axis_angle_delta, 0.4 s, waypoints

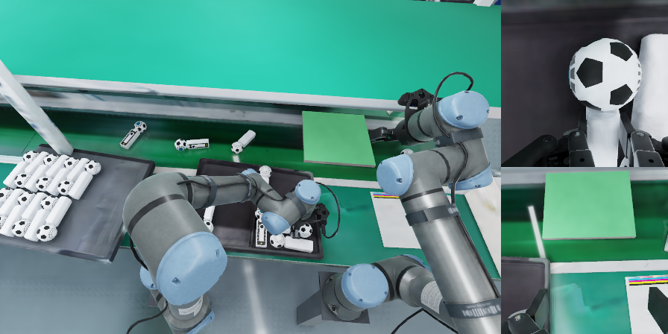R 382 -363 418, 48 1 -88, -1 -100 -1, 87. L 221 -121 49, 0 0 -100, -100 0 0, 30. Camera -181 36 1039, 57 2 -82, 7 -100 2

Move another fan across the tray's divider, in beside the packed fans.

left position: 0.0 0.0 -0.1; rotation: -0.59 0.70 -0.40 0.1; gripper: 0.5
